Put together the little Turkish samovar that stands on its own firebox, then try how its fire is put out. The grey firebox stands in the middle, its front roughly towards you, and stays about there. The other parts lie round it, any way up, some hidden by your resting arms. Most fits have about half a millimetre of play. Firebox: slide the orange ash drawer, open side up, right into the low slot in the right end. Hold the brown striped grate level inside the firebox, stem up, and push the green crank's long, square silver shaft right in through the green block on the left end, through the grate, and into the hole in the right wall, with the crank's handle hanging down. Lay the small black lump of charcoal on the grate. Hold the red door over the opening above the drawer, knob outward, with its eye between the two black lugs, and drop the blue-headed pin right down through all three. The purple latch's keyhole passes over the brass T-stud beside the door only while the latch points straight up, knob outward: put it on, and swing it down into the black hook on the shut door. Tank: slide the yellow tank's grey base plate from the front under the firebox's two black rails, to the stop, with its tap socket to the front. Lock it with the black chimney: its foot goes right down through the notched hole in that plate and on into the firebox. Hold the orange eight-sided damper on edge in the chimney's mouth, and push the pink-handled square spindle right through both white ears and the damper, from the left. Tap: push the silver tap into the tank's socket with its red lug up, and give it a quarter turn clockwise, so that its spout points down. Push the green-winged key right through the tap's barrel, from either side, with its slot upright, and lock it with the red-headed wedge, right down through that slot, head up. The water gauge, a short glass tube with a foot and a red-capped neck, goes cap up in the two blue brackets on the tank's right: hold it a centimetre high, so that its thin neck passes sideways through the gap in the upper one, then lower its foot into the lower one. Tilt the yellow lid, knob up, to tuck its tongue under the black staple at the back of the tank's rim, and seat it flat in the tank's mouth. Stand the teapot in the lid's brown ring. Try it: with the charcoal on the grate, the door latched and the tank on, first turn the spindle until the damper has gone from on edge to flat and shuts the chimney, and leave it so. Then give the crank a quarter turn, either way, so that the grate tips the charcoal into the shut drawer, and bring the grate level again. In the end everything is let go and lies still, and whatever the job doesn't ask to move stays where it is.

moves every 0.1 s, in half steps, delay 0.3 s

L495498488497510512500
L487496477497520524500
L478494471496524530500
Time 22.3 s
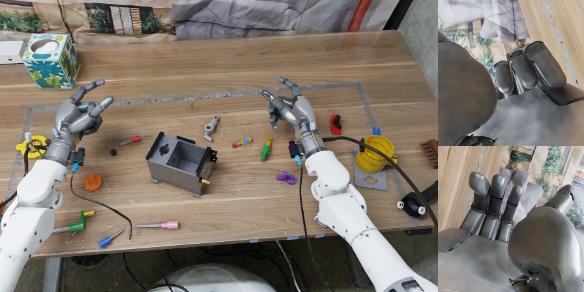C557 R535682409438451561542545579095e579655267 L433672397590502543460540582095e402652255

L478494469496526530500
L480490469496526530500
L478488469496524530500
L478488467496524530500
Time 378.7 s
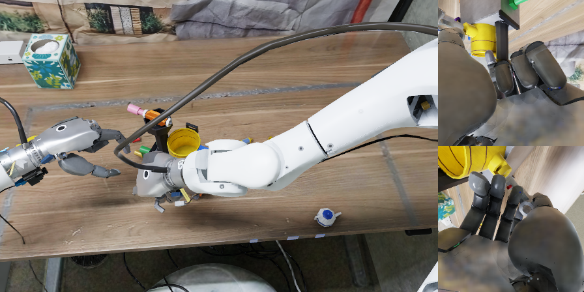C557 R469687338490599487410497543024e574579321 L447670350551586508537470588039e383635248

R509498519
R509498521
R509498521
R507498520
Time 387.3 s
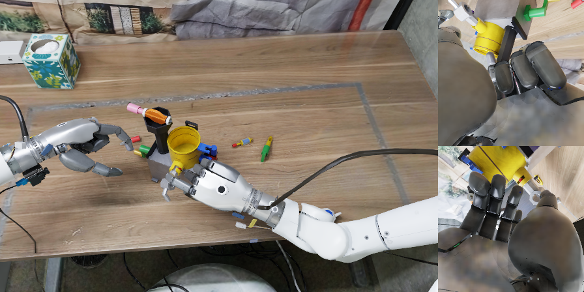C557 R481680343420558514446420527047e602615295 L449669349561578487528494596047e381632247

R511436551491504483500 L508508493476496493500
R515434549491506481500 L508508493476494493500
R523436550487506479500 L508506495473494490500
R521436545493504484500 L506508492476496493500
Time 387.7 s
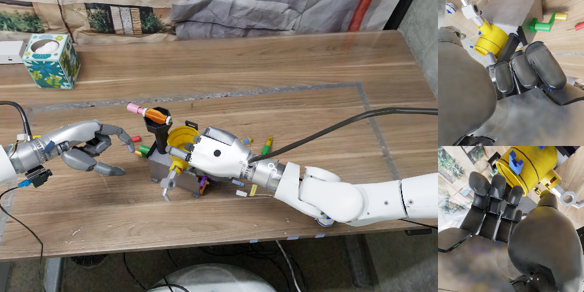C557 R483668354430571510437432538047e608600295 L450669349567570476523512597047e380632247

R527438548495506482500 L506510494476494493500
R535446546489508479500 L508506497475494490500
R531446542493506484500 L506508494476494493500
R539448543493508482500 L508508495476494493500
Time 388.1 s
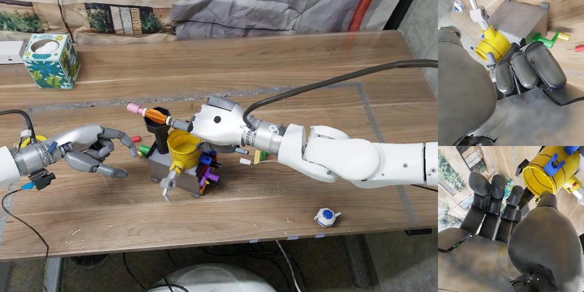C557 R488660362442581505430447547047e611589294 L451670348573560468520527594047e380631247

R554458541489510479500 L508508495475494490500
R548456541493508482500 L506510494476496493500
R554462537495510482500 L508510497478494493500
R562470532493510482500 L510508497477494491500
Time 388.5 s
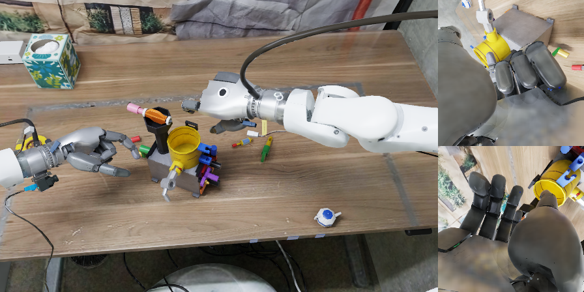C557 R497653368454589500426462556047e612581292 L453672347578549461518542589047e380631247

R562472530491510483500 L510510495477494491500
R566480528493512484500 L508510497477494491500
R571486520493514482500 L508508497477494491500
R573492517491514483500 L510510497477494491500
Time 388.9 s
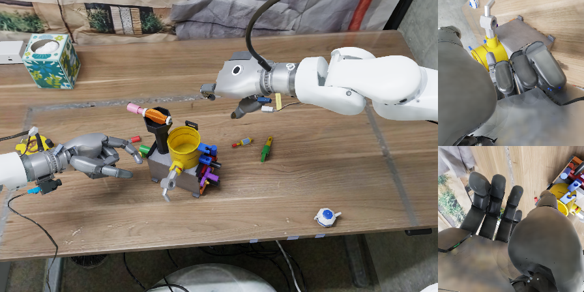C557 R508649373466594496426476563047e613576290 L454674346582538457517555582047e380632248

R571500512493512486500 L508512497477494491500
R576508509495514486500 L508512497475494490500
R574512503495514486500 L508512497475494490500
R570518498495514488500 L508510497477494491500
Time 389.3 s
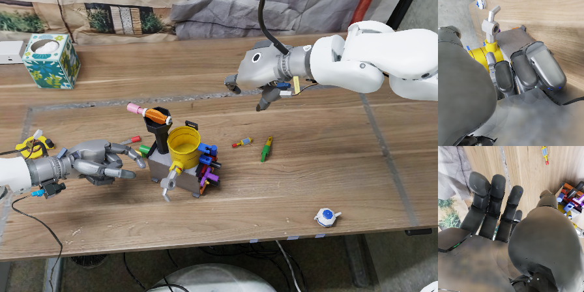C557 R522649376477597493430488571047e614574288 L455676346586525456518567572047e381632248

R566522494495512490500 L508512497477494491500
R567528492493514490500 L508512499475494490500
R565530490495514490500 L508512499475494490500
R565532490497514490500 L508512499477494491500
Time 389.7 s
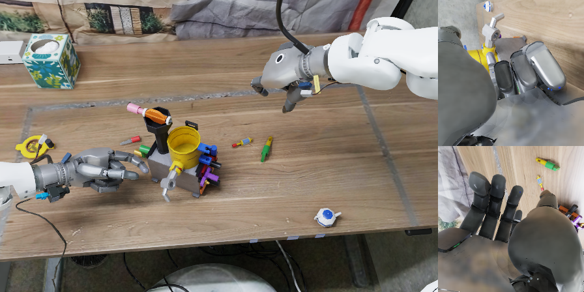C557 R535652376484598491436497577047e616575284 L456678345589513456519576562047e382633249

R563534488495514492500 L506512496477494491500
R559538486495514492500 L506512498477494491500
R557542484495514492500 L506512498476494493500
R549540483494514494500 L508512499478494493500
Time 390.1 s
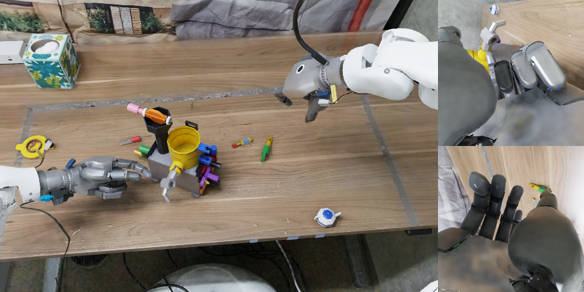C557 R548658374491599489443504582047e618577280 L458680344591499459522585548047e383635251

R533530486496510496500 L506508498484496495500
R514514493 L506512498479494491500
R504506496 L508514499469492488500
L510522497463490488500
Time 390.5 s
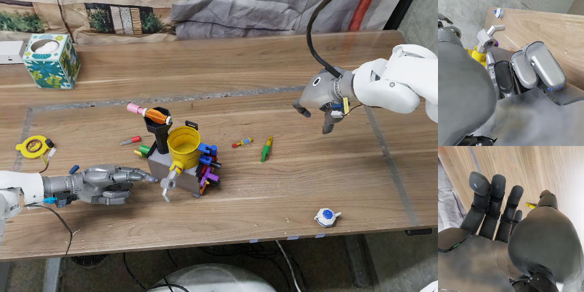C557 R559666371495599487452509587047e620580276 L459682343592489464525590536047e384636252

Re498486502 L510520497465490488500
Re498484504 L508518497465490486500
R502496504 L508518497465490486500
R500494504 L506512500478494493500
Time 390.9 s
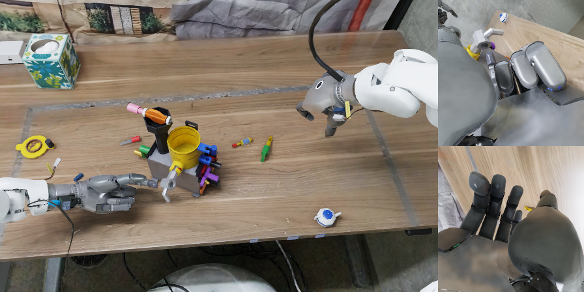C557 R560668370495599486453510588047e620580275 L461686343593473475532594515047e386638254

L504510500480496493500
L506508500475494490500
L506512498477494491500
L506512498477494491500
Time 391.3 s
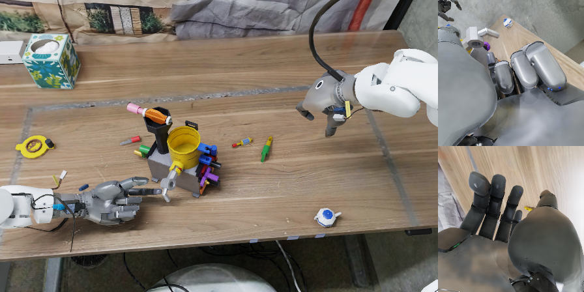C557 R560667371495599486453510588047e620579276 L462688342591462485538592499047e389641255

Re498482504 L506512500471492488500
Re496480506 L506510500476494493500
R504500502 L502504502492496498500e496494506
L500498504e490490503
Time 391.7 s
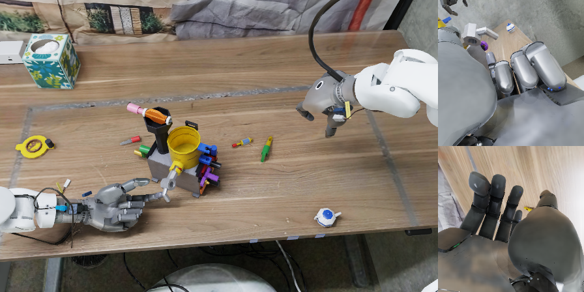C557 R560667370495599486453510588047e620579276 L463690341589455496544589486047e391642257

L498504498
L502502496
L500500500
hold
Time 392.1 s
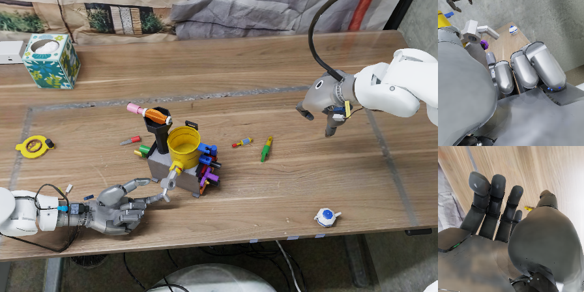C557 R560667371495599486453510588047e619577276 L463691341588453501547586481047e391642258

hold
hold
hold
L512494505502500500500
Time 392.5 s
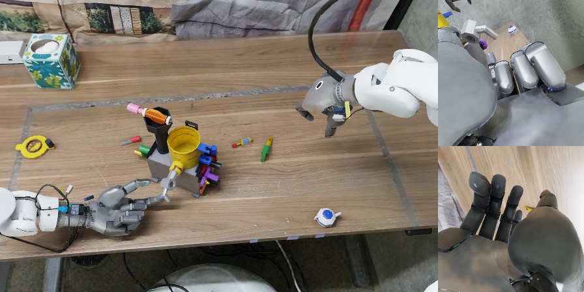C557 R560667371495599486453510588047e619576276 L463691341588453501546586481047e391642258

L524488507504500500500
L520488505
L516490501
L516494501
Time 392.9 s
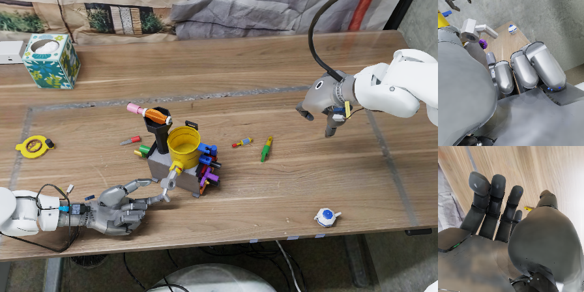C557 R560667371495599486453510588047e619576276 L465690342588453500546587482047e391642258

L520492501e496494506
L514496501e492490507
L510500499
L512496499
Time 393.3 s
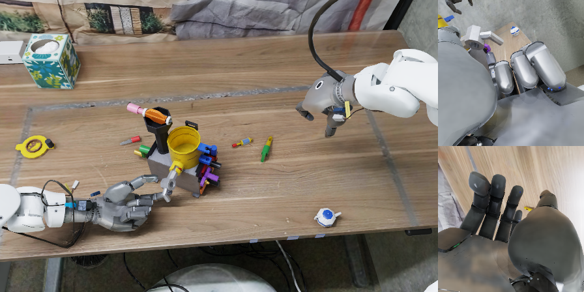C557 R560667371495599486453510588047e619576276 L469688343588452501547586483047e392643258

L514492503
L512494503
L512494503
L508494501500502500460
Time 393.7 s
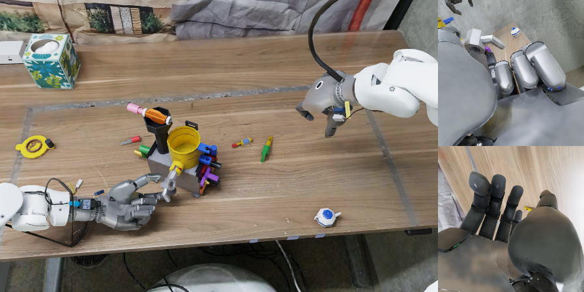C557 R560667371495599486453510588047e619576276 L470688344588453500546587482047e391642259

L504494500502502498460e494492506
L502498500502500498477
L502498500500500500480
L502498500500500500480
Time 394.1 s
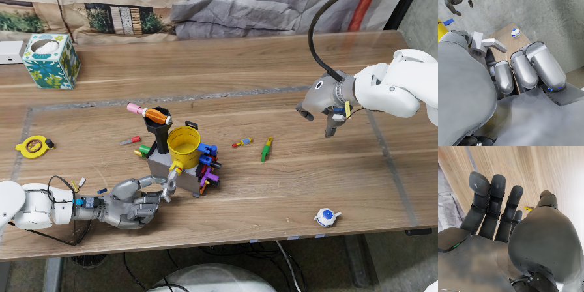C557 R560667371495599486453510588047e619576276 L472687344588453500546587483024e391642259

L500498500500500500480
hold
hold
hold
